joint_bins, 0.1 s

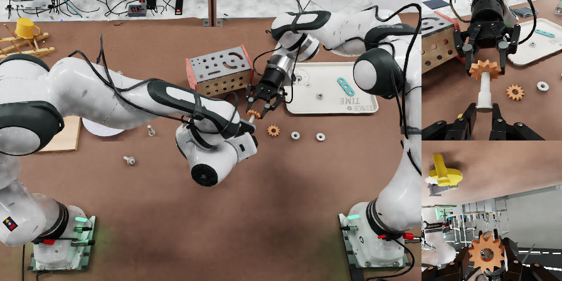R joints 16 45 6 -93 50 74 39, 355 -144 161, -87 47 -16, -48 -87 9, 50. L joints -44 25 -31 -118 102 138 -124, 288 -107 151, 68 -39 -62, -50 -87 0, 24. Camera -188 -2 1049, 44 2 -90, -1 -100 -2

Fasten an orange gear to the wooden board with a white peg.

129 127 128 126 128 129 128 29 128 128 128 128 128 128 128 0
